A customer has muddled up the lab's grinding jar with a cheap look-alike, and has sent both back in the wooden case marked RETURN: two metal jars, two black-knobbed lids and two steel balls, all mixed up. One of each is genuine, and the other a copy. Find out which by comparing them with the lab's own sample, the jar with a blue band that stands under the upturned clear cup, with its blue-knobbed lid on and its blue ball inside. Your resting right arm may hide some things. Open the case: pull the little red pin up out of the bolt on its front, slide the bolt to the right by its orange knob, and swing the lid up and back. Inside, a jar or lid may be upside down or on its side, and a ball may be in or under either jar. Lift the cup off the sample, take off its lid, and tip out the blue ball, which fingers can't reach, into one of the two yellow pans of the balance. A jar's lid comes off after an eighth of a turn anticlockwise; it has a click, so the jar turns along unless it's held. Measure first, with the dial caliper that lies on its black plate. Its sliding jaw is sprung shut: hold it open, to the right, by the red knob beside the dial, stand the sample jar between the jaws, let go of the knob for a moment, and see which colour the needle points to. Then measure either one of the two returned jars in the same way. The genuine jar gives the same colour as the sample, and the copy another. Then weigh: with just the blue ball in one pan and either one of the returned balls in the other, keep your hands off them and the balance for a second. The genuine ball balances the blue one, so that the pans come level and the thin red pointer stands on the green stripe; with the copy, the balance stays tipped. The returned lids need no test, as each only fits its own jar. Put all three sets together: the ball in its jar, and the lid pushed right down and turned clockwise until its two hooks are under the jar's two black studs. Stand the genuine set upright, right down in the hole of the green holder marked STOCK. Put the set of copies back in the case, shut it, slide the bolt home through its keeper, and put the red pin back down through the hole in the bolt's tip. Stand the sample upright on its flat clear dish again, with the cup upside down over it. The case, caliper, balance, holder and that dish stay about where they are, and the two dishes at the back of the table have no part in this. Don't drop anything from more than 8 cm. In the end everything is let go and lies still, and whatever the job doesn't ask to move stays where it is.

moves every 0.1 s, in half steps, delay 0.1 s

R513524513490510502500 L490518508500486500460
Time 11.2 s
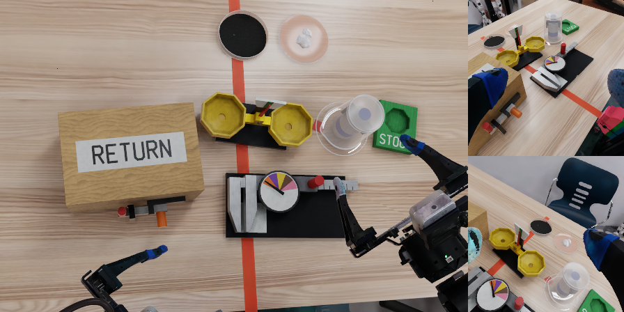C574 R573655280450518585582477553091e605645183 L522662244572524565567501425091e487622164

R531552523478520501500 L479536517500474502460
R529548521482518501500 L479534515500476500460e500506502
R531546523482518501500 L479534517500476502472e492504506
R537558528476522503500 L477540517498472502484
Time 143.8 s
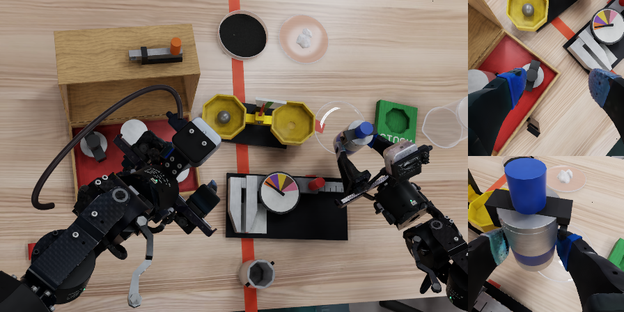C574 R586699299458537583589500545039e622645217 L524685280550578539572488431057e466625221

R521532557500522498490 L471516523489480512500
R514514535502512498490 L465518528487476513500
R509498516 L454522532483472517500
R504494506 L473510525492482510500
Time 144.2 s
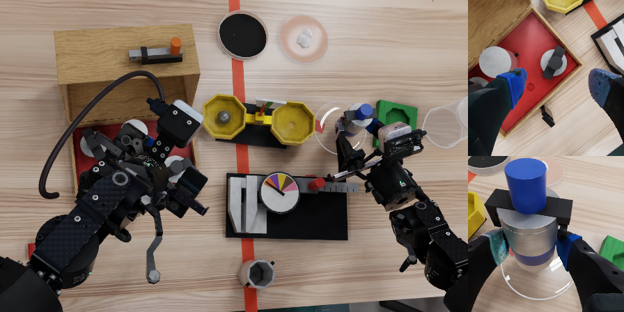C574 R589705307469539587594500534039e615648223 L516689285534586537583491445057e468627224

R502494504 L477510521494484508500
R502494504 L473516519490482510500
R502494504 L473514523490482510500
R502494504 L485506515494490506500
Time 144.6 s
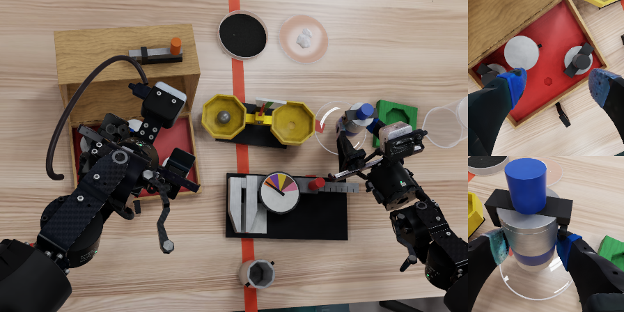C574 R590705307469538587594500534039e615648223 L510693289523591535590494457057e470628227

R502496502 L489506512496490504500
L486508509496490506500
L486508509494490506500
L490506510496492504500
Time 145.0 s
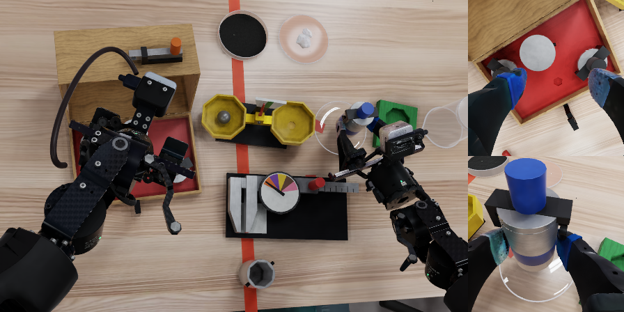C574 R589704307469538587594500534039e615648223 L506694291516593533593496464057e472629230

L492504510496492504500
L490506508496494506500
L490506510496494504500
L492504508496494504500
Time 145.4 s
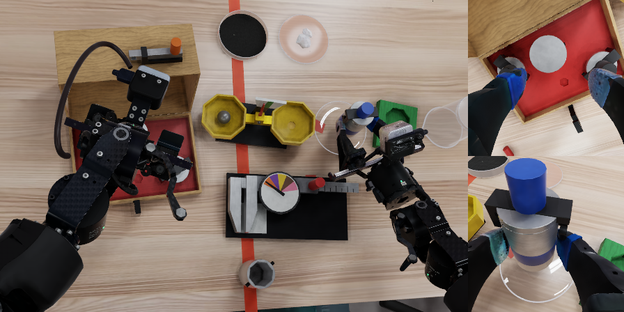C574 R589704307469538587594500534039e615648223 L504696292512594531595498469057e473630232

L498500506
L502498504
L502500502
hold
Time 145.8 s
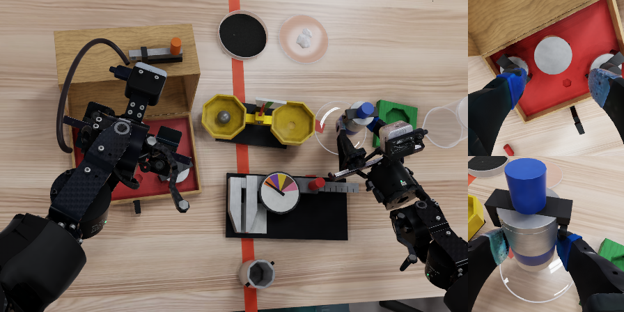C574 R589704307469538587594500534039e614648224 L504696293510595530596499471057e474630233

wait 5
R502518504 L498512504
R502536508 L498524508
R500538504 L502538510
R498528498 L505546512
R500512498498498500516 L504536508
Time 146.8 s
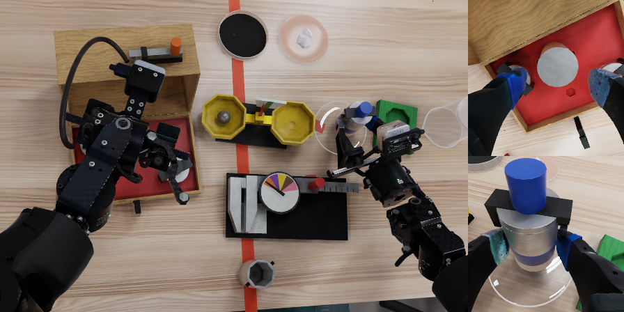C574 R591708309469537588594499533039e610649227 L503700295509595530596500471057e476632234

R498506498498498500516 L502524502
R496504498498500500514 L500512500500500500460
R498508496 L502506496500502498460
R496510494 L502504496500502498460
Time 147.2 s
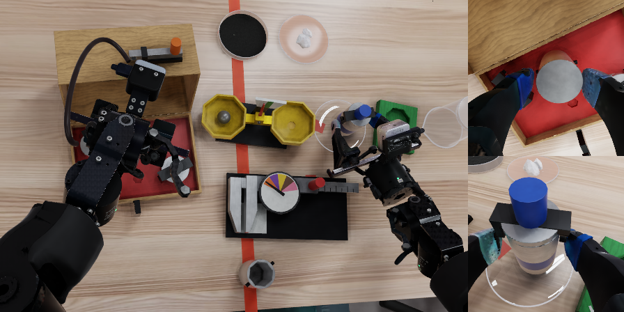C574 R591708309469536588594499534054e609649229 L504704297509595531596500472042e479634236

R498510492 L502504496500502498462
R498508494 L502504496500502498461
R498506496 L500504494500500500461
R505500484 L500496494
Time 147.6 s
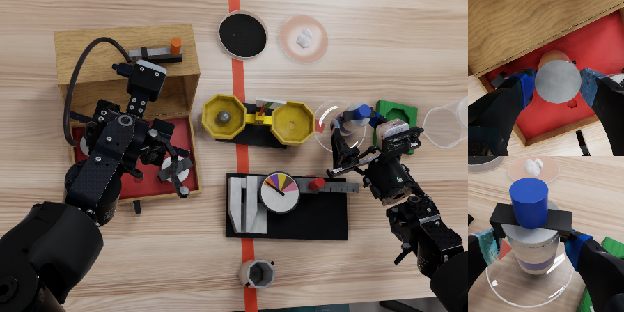C574 R591708309469536588594499534054e610649228 L504704297510595531596499471039e479633236

R507492470 L500488494
R516484455 L500466498
R524480447 L498448502
R504466452489498512500 L512452499513500487490
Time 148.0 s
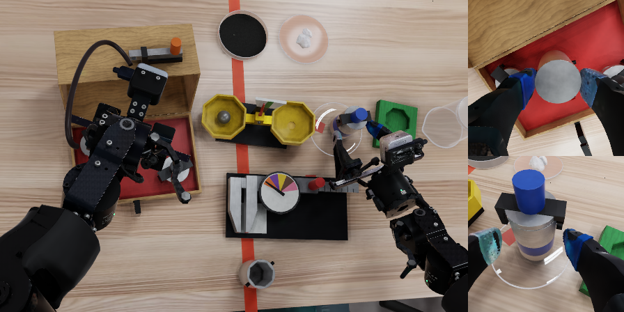C574 R591707303468537587594500534054e615648222 L504702295509595529596500470039e477633234

R484452459477494525500 L528458497527500473490
R473438469477494529500 L531470481527500471490
R471434471477494529500 L531476475525500471490
R470442467475492529500 L531470483529498471490
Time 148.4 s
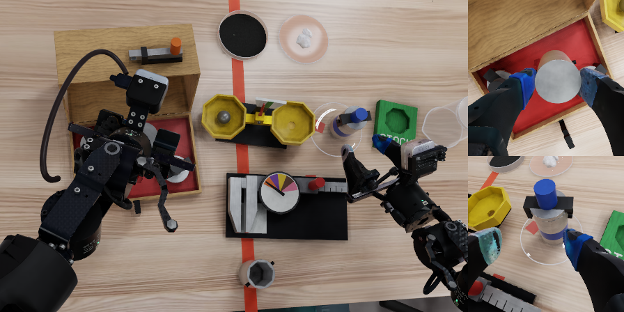C574 R589698295461545580592520533054e625643213 L508694294524587544595490470039e471631227

R471442469477492529500 L531470481527500471490
R467444470477494527500 L533472480527502469490e490506449
R463448470477492527500 L533470482527500469490e494510452
R457452474477492527500e505494486 L531472479527500471490
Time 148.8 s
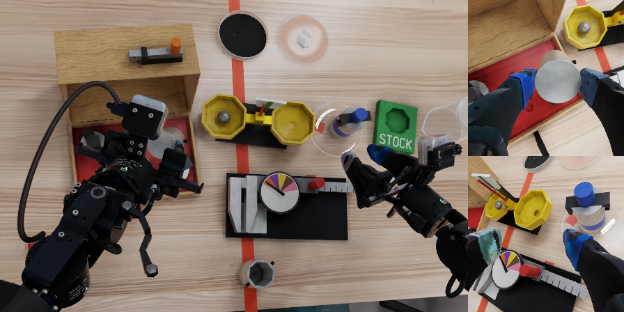C574 R584689290449549571585543531054e631638210 L514690291538571559592477468039e468631218

R457456476475494527500e495504486 L529470481529500471490
R449456480475496529500 L529470481527500471490
R445462479475496529500 L529470481527500473490
R443462479475496529500 L531468483529500471490
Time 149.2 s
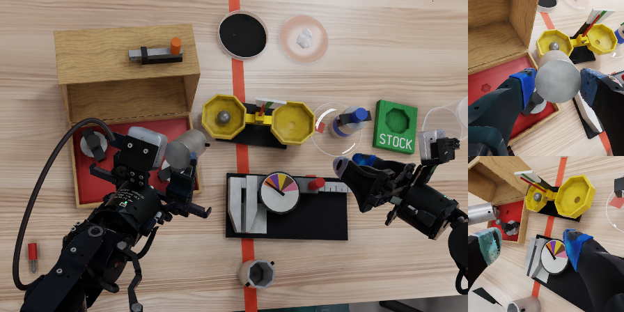C574 R574680284435550557571567522054e630638208 L520684287551547572586465462039e468632211

R445460483477496529500e464534490 L533470482529500469490
R445460483477494529500e441550481 L529474481527500471490
R445460483477498531500 L527476481525500471490
R447462483475498529500 L529474481527500471490
